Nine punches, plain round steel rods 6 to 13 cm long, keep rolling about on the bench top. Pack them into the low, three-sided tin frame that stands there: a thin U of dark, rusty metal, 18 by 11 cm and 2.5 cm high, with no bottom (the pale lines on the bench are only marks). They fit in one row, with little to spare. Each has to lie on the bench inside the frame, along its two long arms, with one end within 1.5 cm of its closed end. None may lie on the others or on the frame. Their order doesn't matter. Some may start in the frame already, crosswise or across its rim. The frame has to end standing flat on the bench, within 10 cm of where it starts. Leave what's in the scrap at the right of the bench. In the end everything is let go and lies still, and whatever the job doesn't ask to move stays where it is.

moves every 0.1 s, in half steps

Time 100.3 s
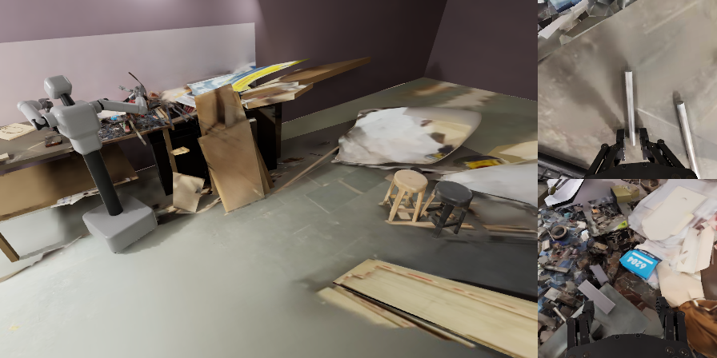C535 R129744910418556510513501599073e213723831 L013779825499600500529500404018e037691751

L501504499
hold
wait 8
L501504499499500499482
L501504499500500500482
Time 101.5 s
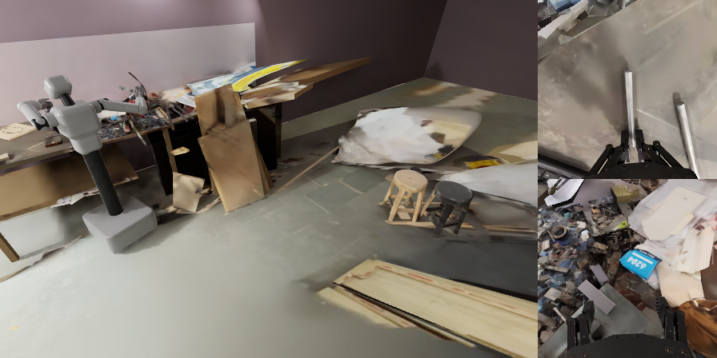C535 R129744910418556510513501599073e213723831 L013780824500600500530500404007e037691751

L500500500500500500492
L500500500500502500494
L500500500500502500494
L500500500500500500494
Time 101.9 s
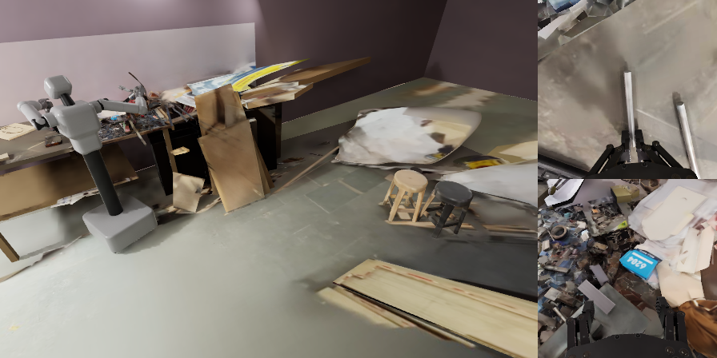C535 R129744910418556510513501599073e213723831 L013780824500600500529500404007e037691751

L500484500
L500468500
L501452496500506500494
L506444492501510501494
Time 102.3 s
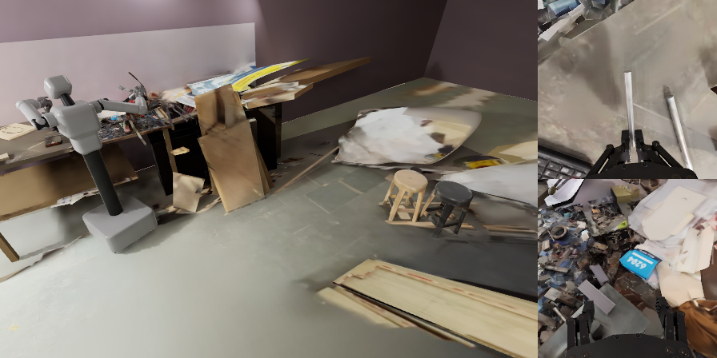C535 R129744910418556510513501599073e213723831 L013775823500600499527499404007e037689750

L514456478503522500494
L520468466501534499494
L523482461500538500494
L526490461501536501494
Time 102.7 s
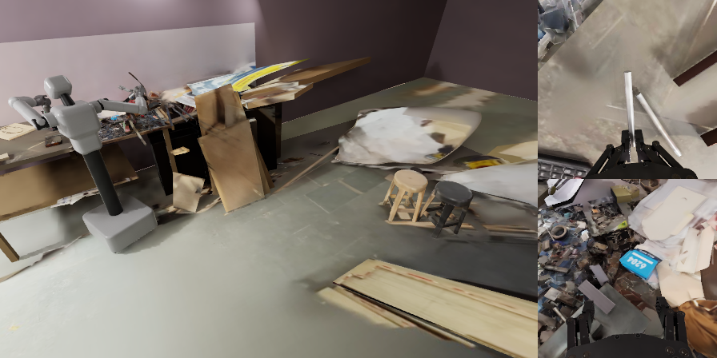C535 R129744910418556510513501599073e213723831 L017770817500600499506499400007e034680742

L527494459501536499494
L526494458501538499494
L523494458500536500494e499460465
L525494459500536500494e502460467
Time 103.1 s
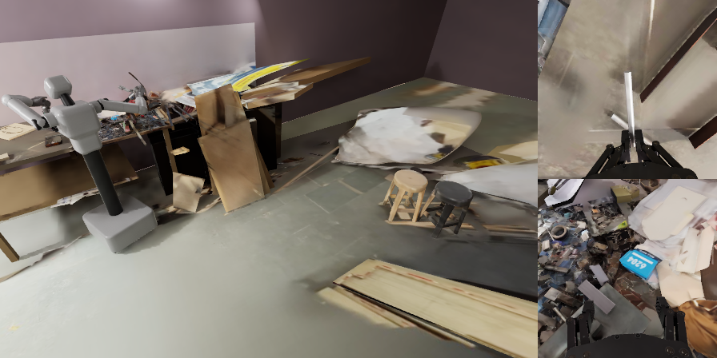C535 R129744910418556510513501599073e213723831 L024770807500600499475499403007e031673733

L520492458501536501494
L525494456500536500494
L526498458500536500494
L526500461500536500494
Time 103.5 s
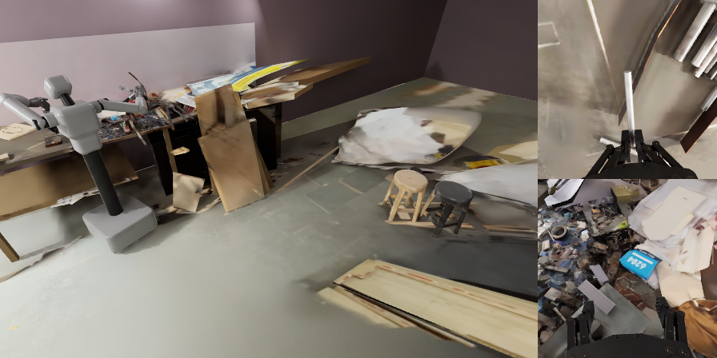C535 R129744910418556510513501599073e213723831 L029770799500600499450499413007e030669726

L526500458500536500494
L527500459501538499494
L516498476501522499494
L514498480501518499494
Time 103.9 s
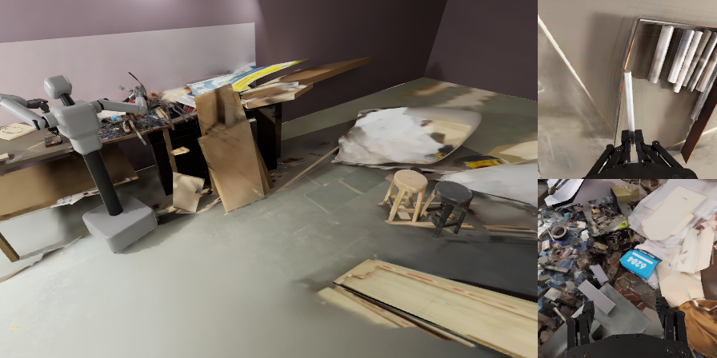C535 R129744910418556510513501599073e213723831 L033771792500600499434499425007e029668720

L514498478501522501494
L519498476500522500494
L511496489501512499494e490510481
L509496492501510499494e490512481
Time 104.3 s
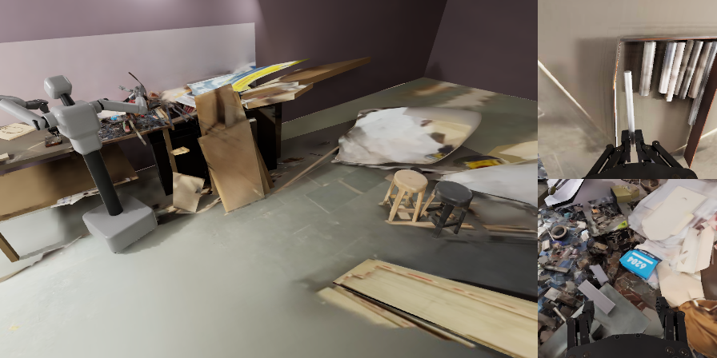C535 R129744910418556510513501599073e213723831 L035771787500600499424499435007e028668716

L509498489501512499494
L511496489500512500494
L509496492500510500494
L509496492503512500494
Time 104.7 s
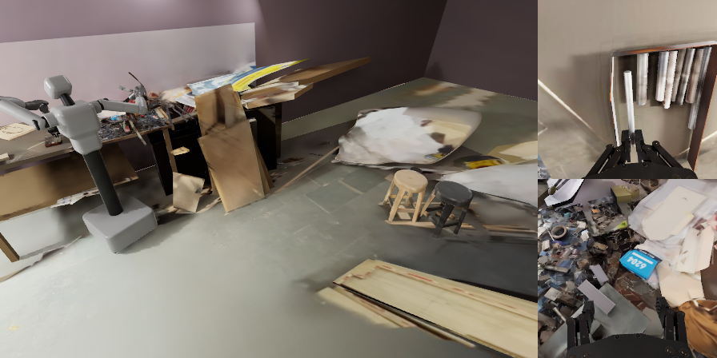C535 R129744910418556510513501599073e213723831 L037771785500600498420499441007e027669714

L507496490503512500494
L507494493501508499494
L503494500
L500494503
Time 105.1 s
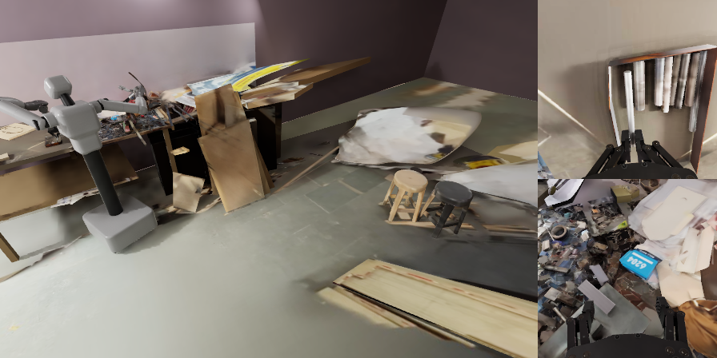C535 R129744910418556510513501599073e213723831 L038771783500600499416499445007e026669712

L500496503
L500496503
L500496503
hold
hold
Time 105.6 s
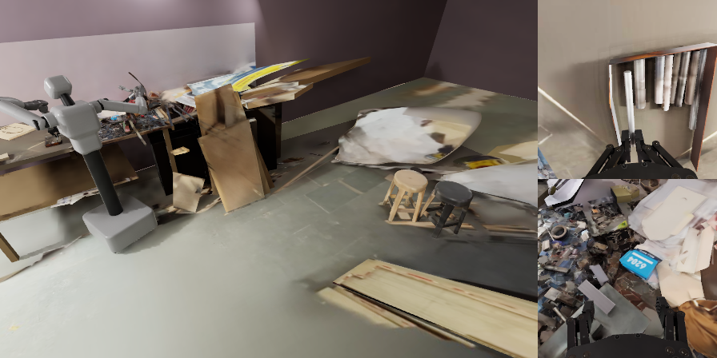C535 R129744910418556510513501599073e213723831 L038771784500600499416500445007e026669712

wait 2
L500516500
L500532500
L500526497
L503524494
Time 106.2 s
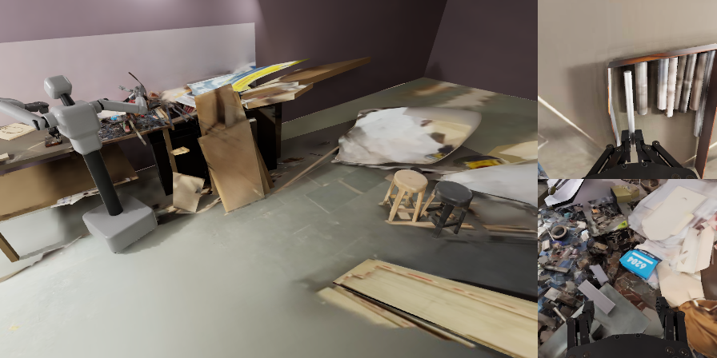C535 R129744910418556510513501599073e213723831 L038775784500600500416500446007e025671713

L501524496
L504522493
L502516493
L499514493e492518494
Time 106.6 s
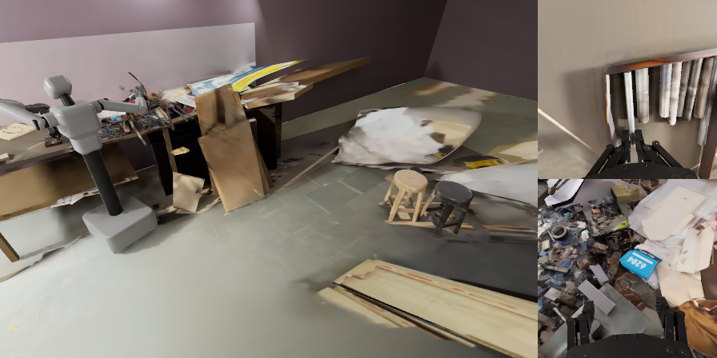C535 R129744910418556510513501599073e213723831 L038778783500600500416500446007e025673713

L493508490e490518490
L493504490
L490502490
L489504489
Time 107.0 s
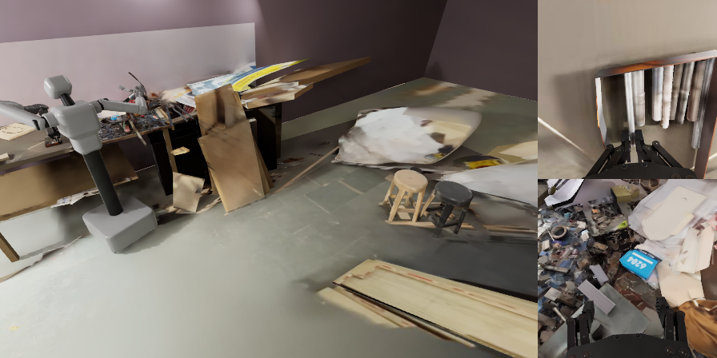C535 R129744910418556510513501599073e213723831 L036779781500600500416500446007e023675711

L490504490
L496504493
L499502496
L500502497
L500502497
L500502497
L500502497
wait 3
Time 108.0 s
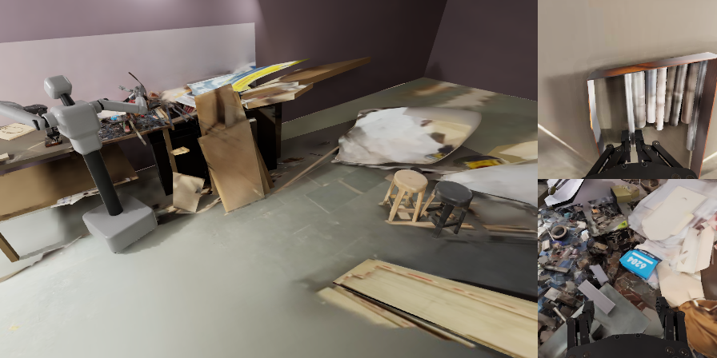C535 R129744910418556510513501599073e213723831 L035779780500600499416500445007e023675710

L501502499499500501514
L500502500499500501511
L501500501500500500507
hold
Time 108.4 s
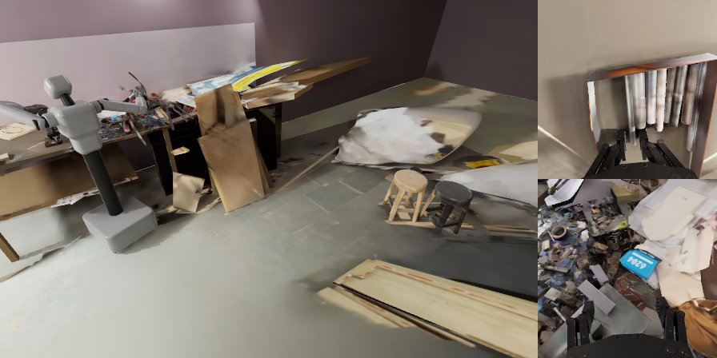C535 R129744910418556510513501599073e213723831 L036779780500600499416499446017e023675710

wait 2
L500472500
L500446500
L490448507503494503500
L487464510501486501500
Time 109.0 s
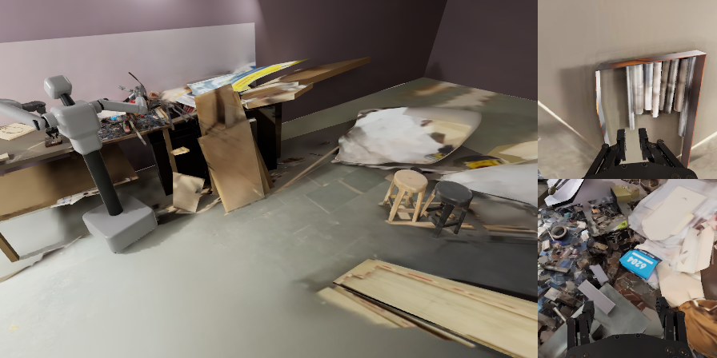C535 R129744910418556510513501599073e213723831 L036771780501600499418500442017e025671708

L477478514501474501500
L467486518500466503500
L467494518500464503500
L467498518500466503500
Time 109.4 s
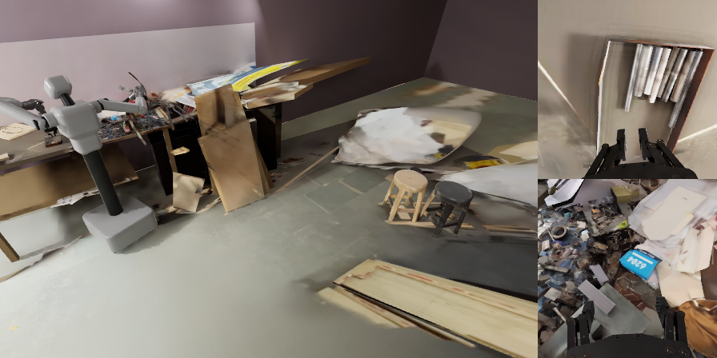C535 R129744910418556510513501599073e213723831 L031769784500600500435500424017e026669710

L469500517499466501500
L469500517499464501500
L470500518500464503500
L471500517501464501500
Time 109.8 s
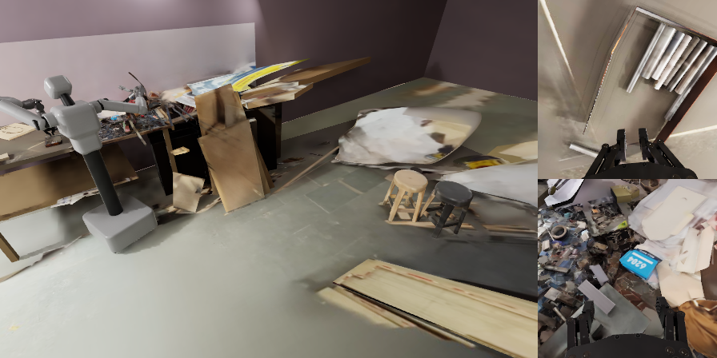C535 R129744910418556510513501599073e213723831 L025769788500600500457500410017e026669714

L471502517500464500500
L469502517499464501500
L470502515499464501500
L471500517500464500500
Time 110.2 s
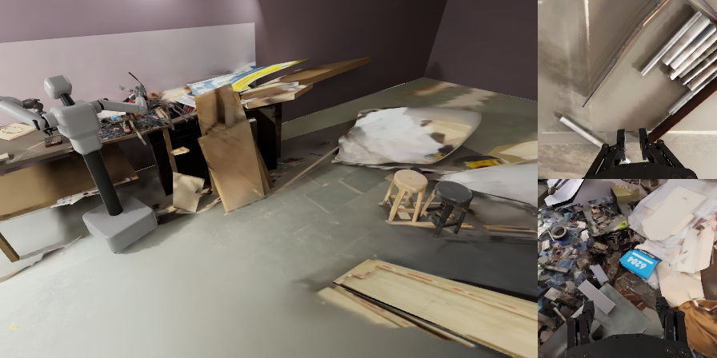C535 R129744910418556510513501599073e213723831 L019769791500600500483500401017e026671717

L471502517500464500500
L471504517500464503500
L471506517499464501500
L471506517500464500500
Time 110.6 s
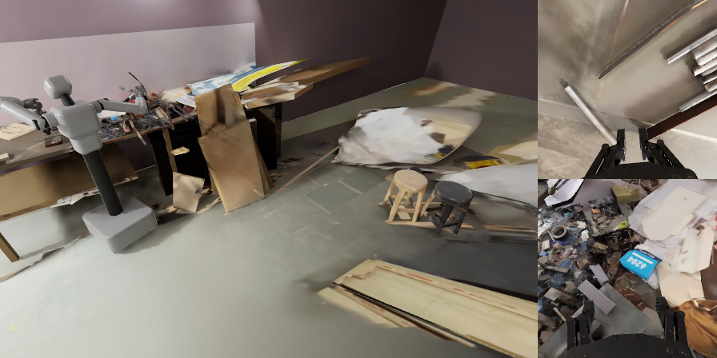C535 R129744910418556510513501599073e213723831 L014769795500600500510500401017e027672721

L470506518500464500500
L471504517499466501500e505506526
L484502510499480501500
L483502508500482503500
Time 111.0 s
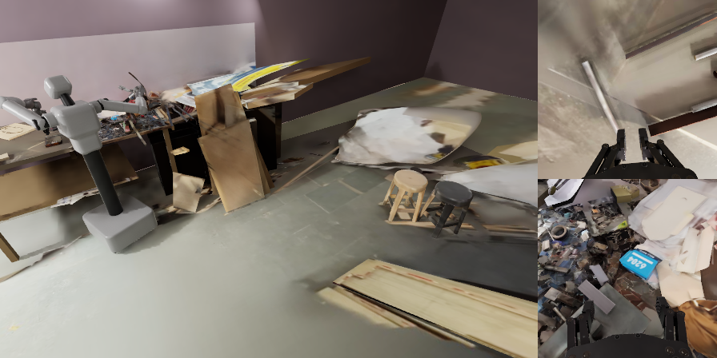C535 R129744910418556510513501599073e213723831 L009770797500600500531500405016e027674725

L481504510500478500500
L483504511500478500500
L490502507500488500500
L491500506500490500500
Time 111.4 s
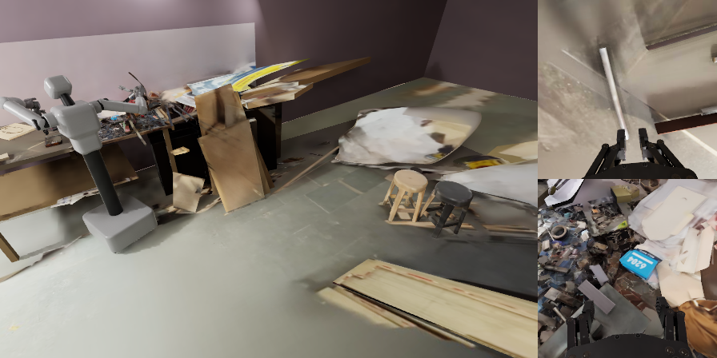C535 R129744910418556510513501599073e213723831 L006771799500600500541500409016e027676727

L490500507500486500500
L489500508500484500500
L489500508500484500500
L491500508500488500500
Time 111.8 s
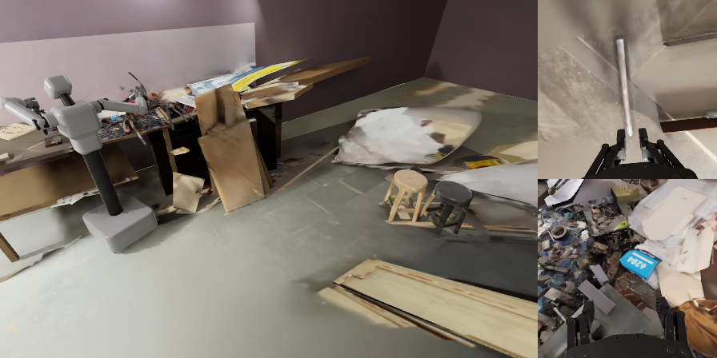C535 R129744910418556510513501599073e213723831 L004771800500600500552500415016e027677729

L497500506
hold
hold
hold
L500514500
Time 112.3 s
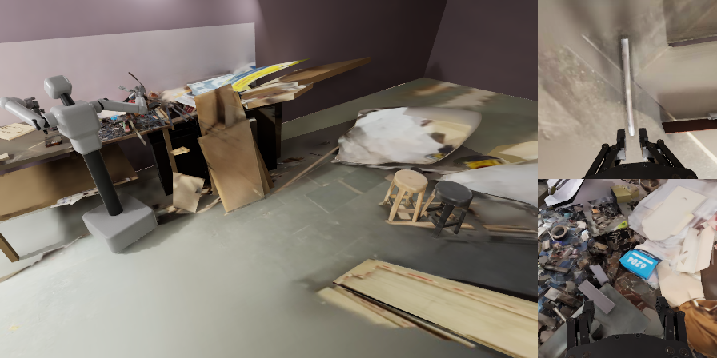C535 R129744910418556510513501599073e213723831 L004771801500600500553500415016e027678729

L500524500
L500526500
L499522501
L497518500
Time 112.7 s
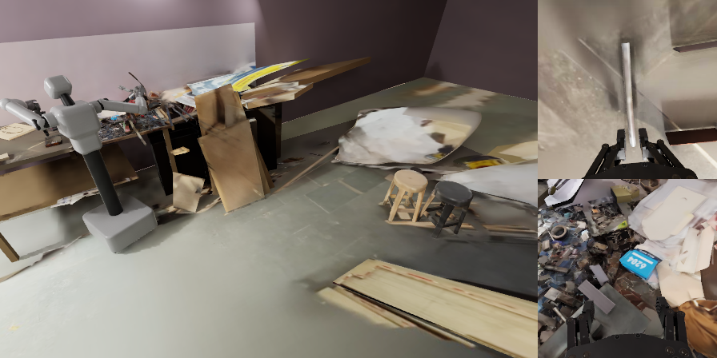C535 R129744910418556510513501599073e213723831 L004776801500600500553500415016e027680730

L499516499
L499516499
L499516499
L499516499
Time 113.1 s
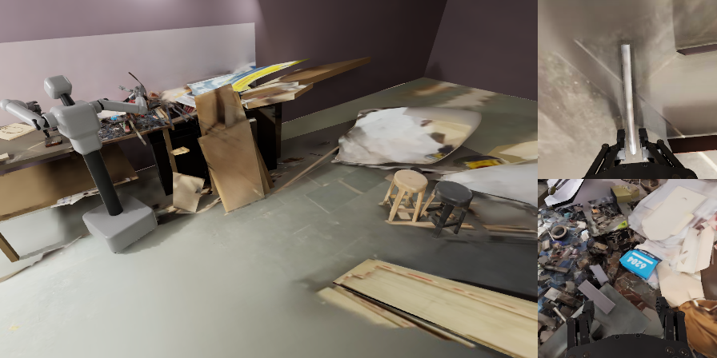C535 R129744910418556510513501599073e213723831 L004779801500600500553500415016e027681731

L497510500
L496504499
L497504497
L499504499
L499504499
L497504497
L499504499
L499504499
L499504499
L500504497
L500504497
L500504497
L500504497
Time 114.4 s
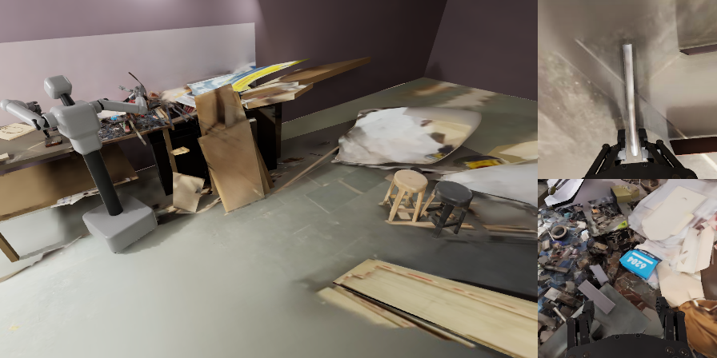C535 R129744910418556510513501599073e213723831 L004779801500600500553500415015e027682731

L500504497499500501484
L500504497499500501484
L501500499500500500493
L501500499500500500493
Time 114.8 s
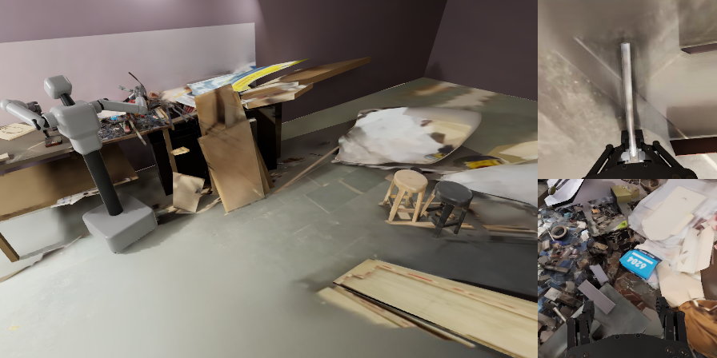C535 R129744910418556510513501599073e213723831 L003780801499600500554500416007e027681731

L501500499500500500493
L501470499
L501442499
L500440503501506501493
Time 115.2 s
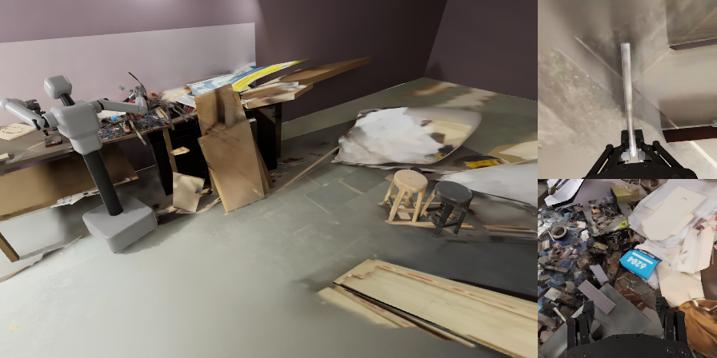C535 R129744910418556510513501599073e213723831 L004774800500600499553499415007e027678730

L507458502501514501493
L516476496501526499493
L521484493501532499493
L524490490500534500493
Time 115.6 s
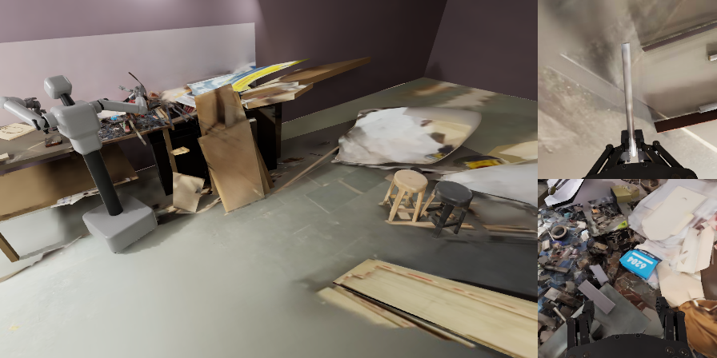C535 R129744910418556510513501599073e213723831 L007770799500600499538499408007e028675727

L526492492503536500493
L524494493503536500493
L524494493501536499493
L526494495501536499493
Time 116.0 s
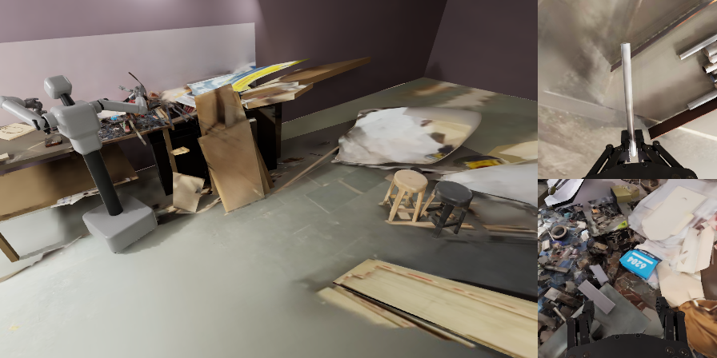C535 R129744910418556510513501599073e213723831 L013770797500600499508499400007e027673724

L524494493501536501493
L526494492501536501493
L527494493501536499493
L524494493501536499493
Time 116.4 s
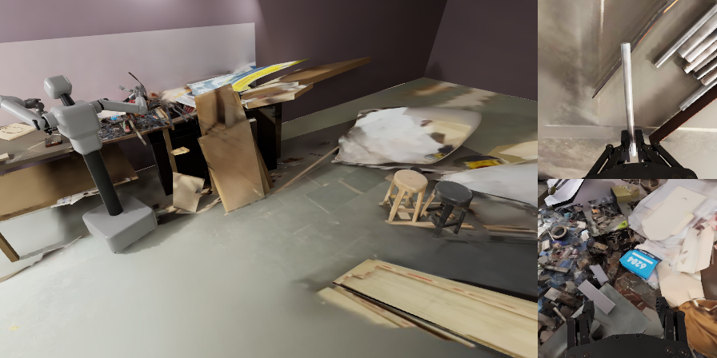C535 R129744910418556510513501599073e213723831 L018770794500600499481499402007e027671721

L524494493501534499493
L524494493501534499493
L526496495501536499493
L527498493500536500493
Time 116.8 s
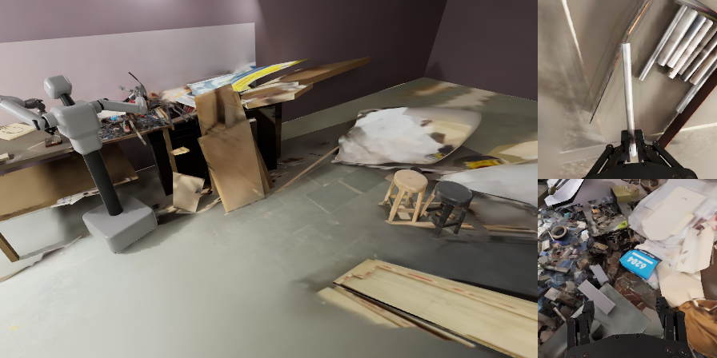C535 R129744910418556510513501599073e213723831 L023770792500600498456499410007e027670719

L527500493501536501493
L527500493503536500493
L526498492501536499493
L514496497501520499493
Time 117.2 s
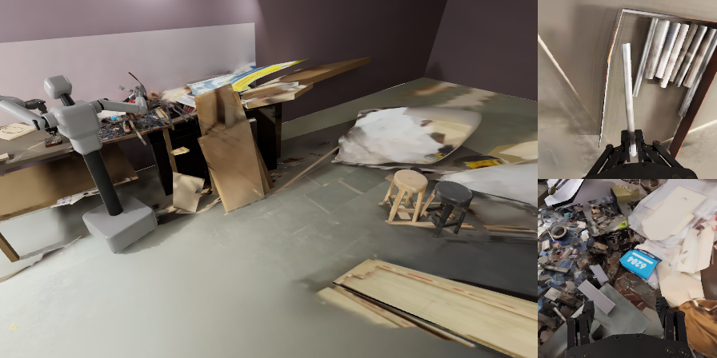C535 R129744910418556510513501599073e213723831 L029771790499600499435499424007e027670718

L513496499501516499493
L514496497500522500493
L517498497501522499493
L510498502503512500493
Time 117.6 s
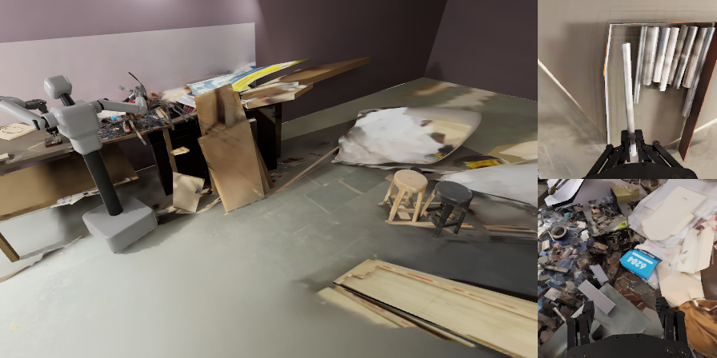C535 R129744910418556510513501599073e213723831 L031771789499600499425499434007e027670717

L510498499501512499493
L511496497500516500493
L514496497500518500493
L514496500501518499493
